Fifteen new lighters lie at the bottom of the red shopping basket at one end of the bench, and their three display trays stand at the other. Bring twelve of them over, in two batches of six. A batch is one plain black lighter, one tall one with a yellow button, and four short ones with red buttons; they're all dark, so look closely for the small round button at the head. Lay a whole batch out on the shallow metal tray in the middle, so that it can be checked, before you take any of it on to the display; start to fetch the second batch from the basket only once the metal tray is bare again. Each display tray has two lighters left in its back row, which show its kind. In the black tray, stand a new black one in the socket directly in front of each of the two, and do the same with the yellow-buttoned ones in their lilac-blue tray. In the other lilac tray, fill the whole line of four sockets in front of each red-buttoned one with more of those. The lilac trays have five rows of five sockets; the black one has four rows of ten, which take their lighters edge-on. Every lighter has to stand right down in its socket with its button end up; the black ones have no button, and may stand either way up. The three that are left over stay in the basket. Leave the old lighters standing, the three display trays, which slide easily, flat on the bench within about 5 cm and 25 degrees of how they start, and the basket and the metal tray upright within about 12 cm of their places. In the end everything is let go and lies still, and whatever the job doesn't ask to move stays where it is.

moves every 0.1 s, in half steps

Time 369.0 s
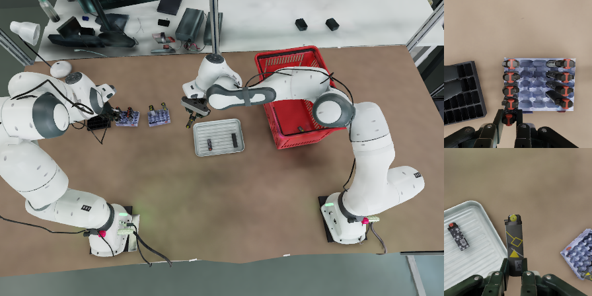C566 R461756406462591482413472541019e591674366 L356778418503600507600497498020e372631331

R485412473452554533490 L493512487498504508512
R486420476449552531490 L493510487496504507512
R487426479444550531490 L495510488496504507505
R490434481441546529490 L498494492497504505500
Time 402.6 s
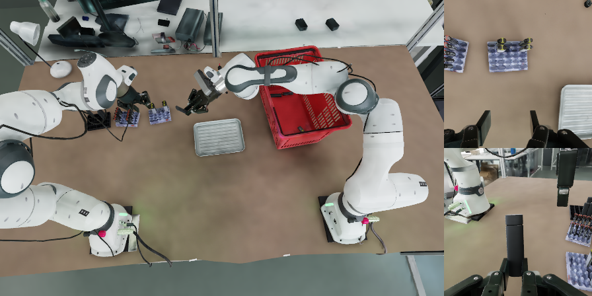C566 R456737402422550462457502590020e610675375 L411735406523597511595475519052e369620295

L640382441501474466500
L639384442501474466500
L635388442503476465500
L629392444503476465500
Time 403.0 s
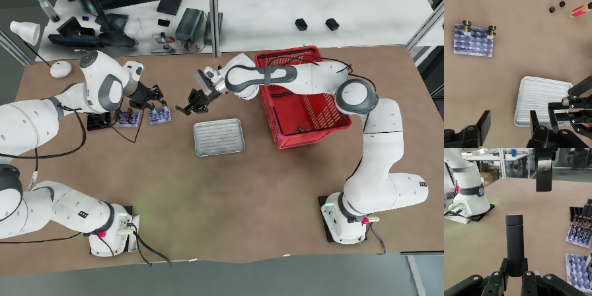C566 R456737402422550462457501590020e610675376 L432720400535592517587461531052e367620285

L611424456502480471500
L594454470502482476500
L570492486503488483500
L552518497501492489500
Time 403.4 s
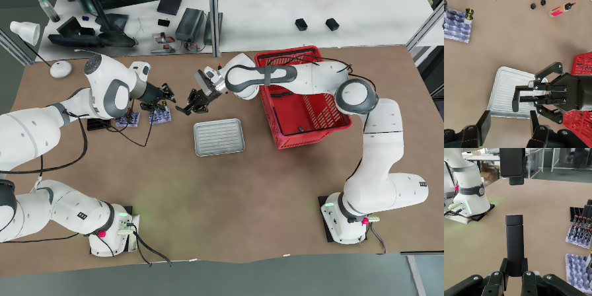C566 R456737402422550462456500590020e610675376 L445713396542588521580453536052e366621281

L539534503499496493500
L535544510498498495500
L538548514498498495500
L540550518498500495500
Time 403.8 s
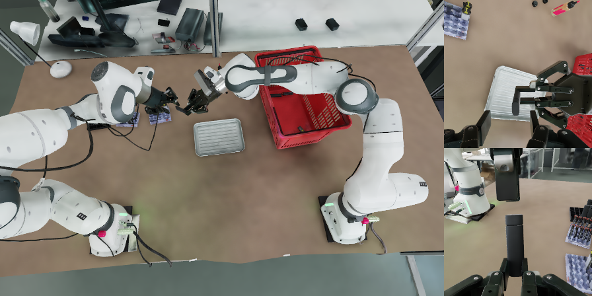C566 R456737402422550462457500590020e610675376 L447718395542588522579452538052e368620283

L539544517
L535538515500502496500
L529522514501504494500
L525508512501504494500
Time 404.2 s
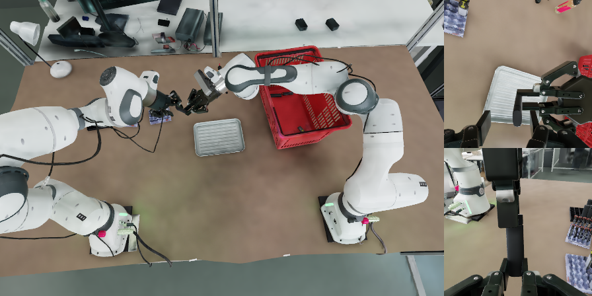C566 R456737402422550462457500590020e610675376 L450725396542588522579452539052e371620288

L521498512501504494500
L519494511501502494500
L519494511501502494500
L519494511501502494500
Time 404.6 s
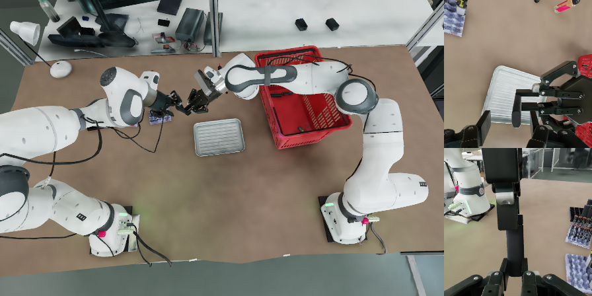C566 R456737402422550462457500590020e610675376 L451725397543587522579452539052e371620289

L517496510
L511498509
L508502507
L502502505
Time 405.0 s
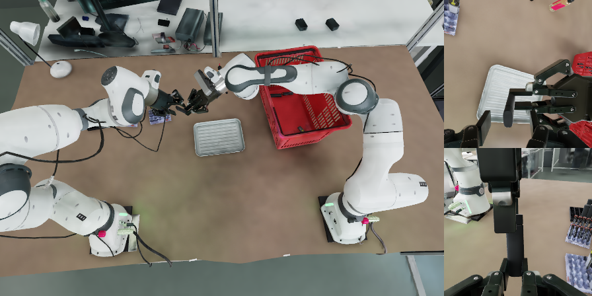C566 R456737402422550462457500590020e610675376 L453725397545587522578450538052e372620290

hold
L496500500
L496498500
L496498500
